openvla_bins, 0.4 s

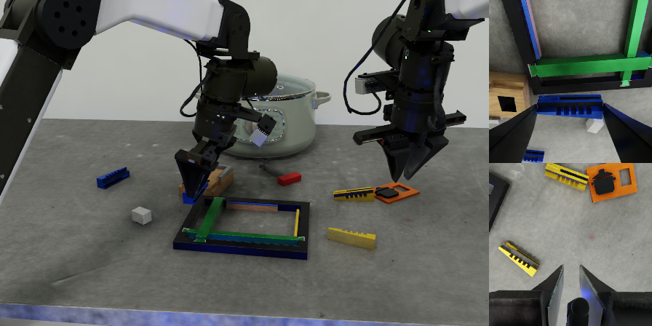R 227 16 690, 2 81 58, 95 -19 23, 16. L -73 29 759, -25 87 42, -22 37 -90, 67. Camera 368, 0 -93 -37

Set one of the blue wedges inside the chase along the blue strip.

128 128 128 128 128 128 45 141 128 129 128 183 150 165
